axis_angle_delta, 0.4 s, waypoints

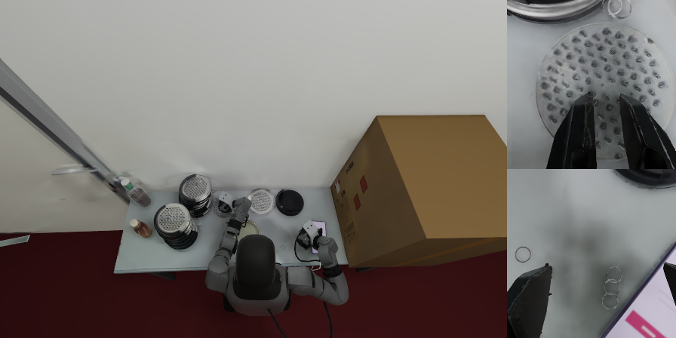R 208 -220 85, 46 34 -82, 60 -80 0, 80. L 363 157 29, 24 56 -79, 91 -42 -3, 18. Camera -81 24 1197, 50 0 -87, 1 -100 1

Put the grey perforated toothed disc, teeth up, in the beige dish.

right position: 0.0 0.0 0.0; rotation: -0.86 -0.29 -0.43 0.2
left position: 0.8 -0.1 1.0; rotation: 0.15 -0.28 0.95 3.5; gripper: 1.6
